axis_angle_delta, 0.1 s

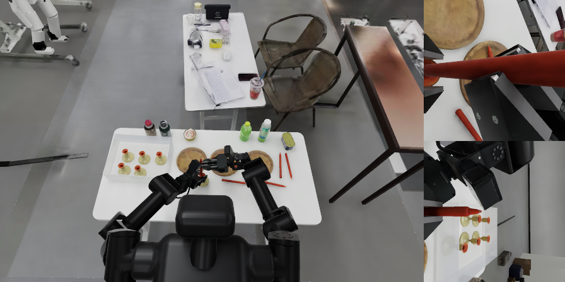R 489 23 197, 0 97 -26, 100 0 0, 11. L 489 31 79, 58 -50 -64, -65 -76 0, 33. Camera -109 -12 1338, 55 0 -84, 3 -100 2

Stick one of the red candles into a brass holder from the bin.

right position: -0.1 0.0 -0.2; rotation: -0.90 -0.09 -0.43 0.3; gripper: 0.0
left position: 0.0 0.1 -0.2; rotation: 0.75 0.65 0.14 0.5; gripper: 2.0
